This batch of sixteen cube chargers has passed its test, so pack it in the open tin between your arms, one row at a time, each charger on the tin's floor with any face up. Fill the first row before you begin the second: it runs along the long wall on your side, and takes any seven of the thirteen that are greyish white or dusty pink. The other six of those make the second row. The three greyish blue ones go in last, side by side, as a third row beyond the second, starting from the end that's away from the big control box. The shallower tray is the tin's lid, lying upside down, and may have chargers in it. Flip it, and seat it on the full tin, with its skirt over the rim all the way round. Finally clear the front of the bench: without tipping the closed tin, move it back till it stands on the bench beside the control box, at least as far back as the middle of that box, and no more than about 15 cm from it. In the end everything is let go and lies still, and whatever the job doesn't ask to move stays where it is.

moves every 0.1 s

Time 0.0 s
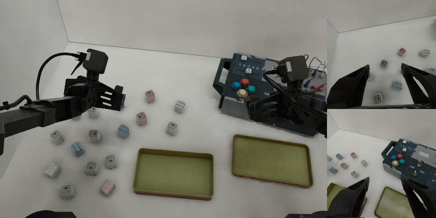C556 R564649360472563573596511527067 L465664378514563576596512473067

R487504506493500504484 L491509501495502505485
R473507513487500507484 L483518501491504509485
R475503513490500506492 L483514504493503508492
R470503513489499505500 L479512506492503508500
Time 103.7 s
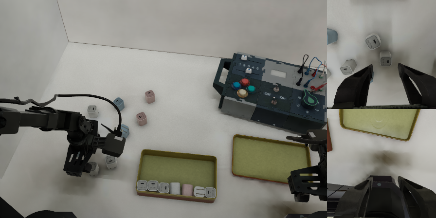C556 R590675304498600497600502501052 L452694336500600501483501401052

hold
hold
hold
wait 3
L499506499500499500500
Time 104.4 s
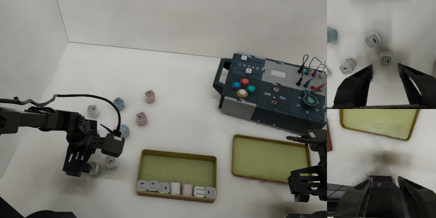C556 R590675304498600497600502501052 L452694336500600502483502401052

L499512497500498500500
L499518497
L500521498
L500518499500499500492
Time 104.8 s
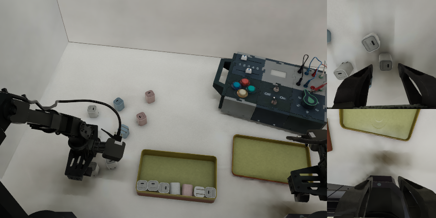C556 R590675304498600497600502501052 L452700335500600502484502401051

L500513499499499500492
L500507499500499499493
L500503499
hold
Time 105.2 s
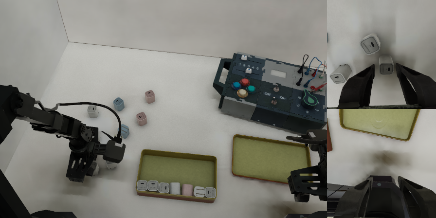C556 R590675304498600497600502501052 L452702336500600502484502401043

hold
hold
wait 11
L500500500500500500493
L500500500500500500493
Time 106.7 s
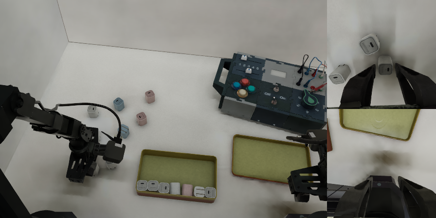C556 R590675304498600497600502501052 L452702335501600502485502401038

hold
hold
hold
hold
L500500500500500500479
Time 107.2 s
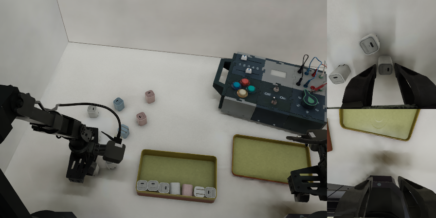C556 R590675304498600497600502501052 L452702335501600502485502401033

L500500500500500500479
L500500500500500500487
L500500500500500500487
L500500500500500500487
hold
L500499500
L500487500
L500475500
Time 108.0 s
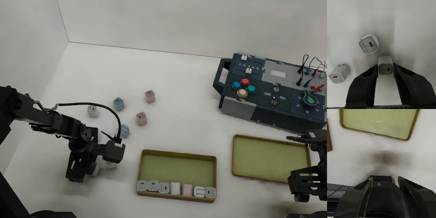C556 R590675304498600497600502501052 L451700335500600501484501401029

L505465501497500501490
L509462502493499501490
L521470504491499501490
L532478504491500501490
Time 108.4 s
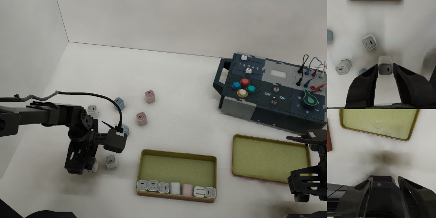C556 R590675304498600497600502501052 L455690334499600491488491401029

L541486503492501501490
L544492501491501501490
L535495502494501500490
L535497502494501500490
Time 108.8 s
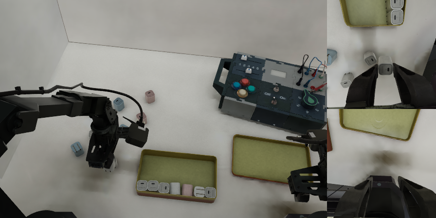C556 R590675304498600497600502501052 L467688333498598481488481403029

L539497503493500501490
L534498502494500501490
L533498501495501500490
L530499502495500500490
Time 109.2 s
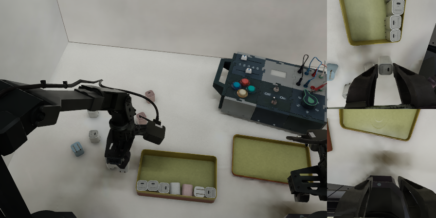C556 R590675304498600497600502501052 L477688333497596472489472405029

L529499502496500500490
L526498502497501499490
L520498502
L516498502498500499490
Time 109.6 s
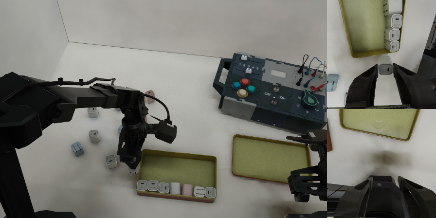C556 R590675304498600497600502501052 L484689333497595468489468406029

L515497503498500500490
L515497502497501500490
L515497502497501500490
L515497502
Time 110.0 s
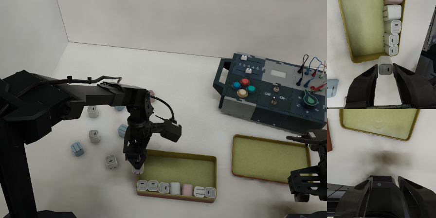C556 R590675304498600497600502501052 L487689333496593463490463408029

L515497502498500499490
L514496502
L510496502
L508496502
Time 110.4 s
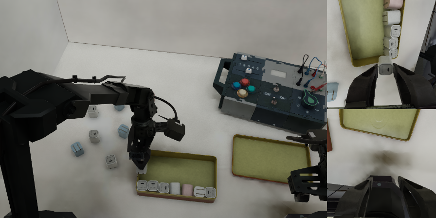C556 R590675304498600497600502501052 L489689332496592461491461408029

L507496502
L507496502
L505497501
L503498502
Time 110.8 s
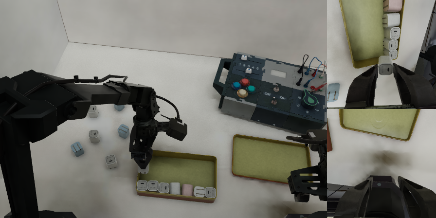C556 R590675304498600497600502501052 L490689333496592462490462408029

L501498501
hold
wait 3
L504504499500501500490
L508508496
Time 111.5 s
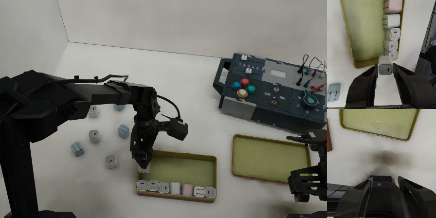C556 R590675304498600497600502501052 L491689333497593462490462408029

L505510497
L501510499
L498515500
L498520500
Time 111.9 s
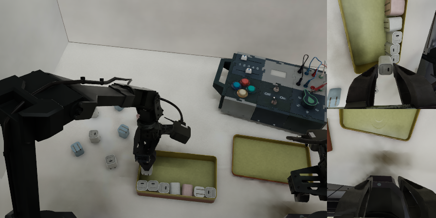C556 R590675304498600497600502501052 L492692332496593463489463408029

L498523500
L497524499
L497520499
L497515498
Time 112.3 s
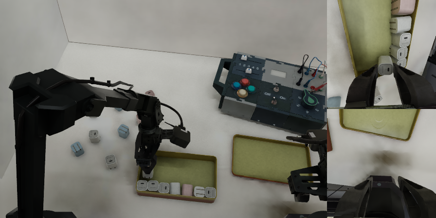C556 R590675304498600497600502501052 L493698333497593463489463408029

L497510498
L497507498
L497505498
L497504498
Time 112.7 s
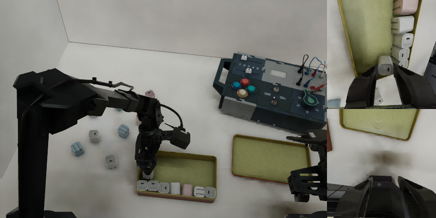C556 R590675304498600497600502501052 L493700333497593463489463408029

L497504498
L496504498
L497503498499500501514
L497502499499500501512
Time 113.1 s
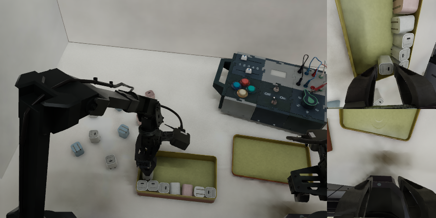C556 R590675304498600497600502501052 L492700332496593462489462408035

L498496497499500501508
L500491495
L501491490500500500507
L502493485501500500507
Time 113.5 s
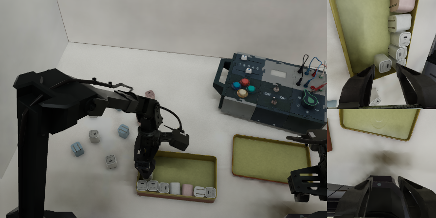C556 R590675304498600497600502501052 L492700331496592461489461409044

L501495485501500499510
L500496486501501499507
L499496493
L499496497
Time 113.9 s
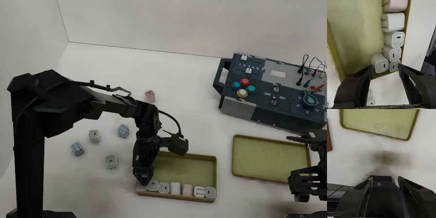C556 R590675304498600497600502501052 L491699327496592461490461409052

L500496500501501500509
L500496501501501500508
L501480501501500500505
L502464502
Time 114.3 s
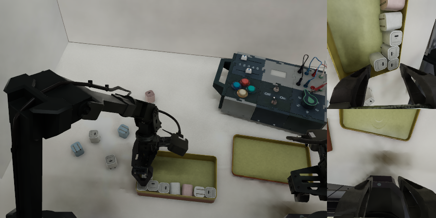C556 R590675304498600497600502501052 L490696327495592460489460409060

L495471507506495500500
L488485512511490500500
L476495515514487501491
L468498518514485501491
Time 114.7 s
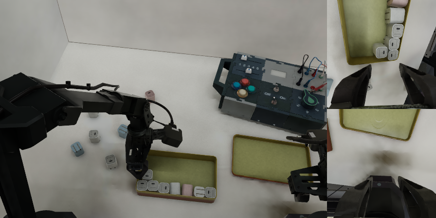C556 R590675304498600497600502501052 L486692330498596471500471404055

L465501520514485501495
L466502519513486502500
L477501512509490501500
L481501510508492501500
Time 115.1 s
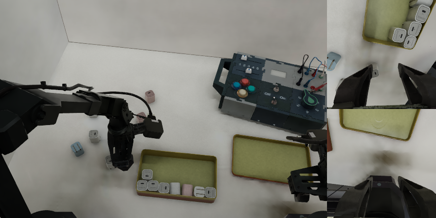C556 R590675304498600497600502501052 L475693336500599484515484402053

L482502509508492501500
L482502510508492501500
L484501509507493501500
L489500505505495500500
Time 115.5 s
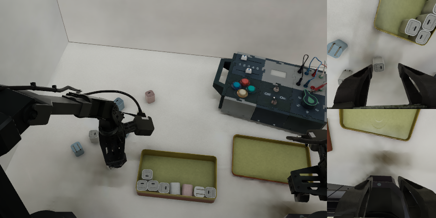C556 R590675304498600497600502501052 L470694339500600491523492403053

L491500504504495500500
L492500504505495501500
L491500505505494501500
L492500505506494501500
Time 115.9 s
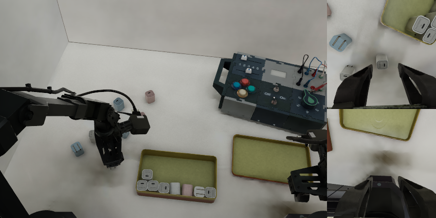C556 R590675304498600497600502501052 L468694340500600496528497404053

L491500504505494500500
L492499504505495500500
L495499502503497500500
L498499502
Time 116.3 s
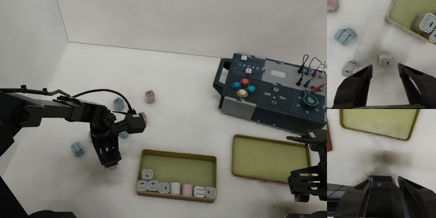C556 R590675304498600497600502501052 L466694341500600500532500405053

hold
hold
hold
hold
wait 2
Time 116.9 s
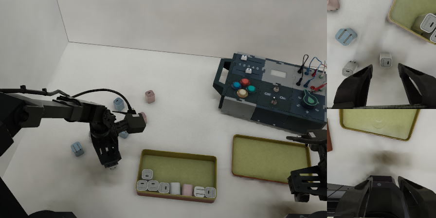C556 R590675304498600497600502501052 L465694341500600501533501405053

hold
hold
L499505498500506500500
L499510495500512500500
L499517496500509500500
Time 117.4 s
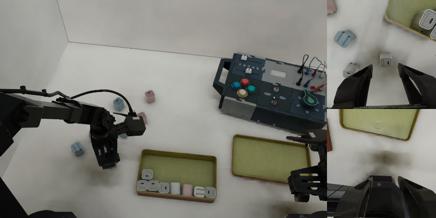C556 R590675304498600497600502501052 L465696341500600502526502403053

L499523497499504501500
L499520497499502501492
L500516497499501501492
L500510497499501500493
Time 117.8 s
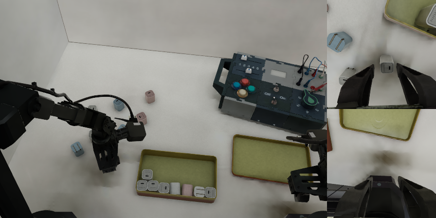C556 R590675304498600497600502501052 L465701341500600503524503403045

L500506496
L500504496
L500504496
L500504497
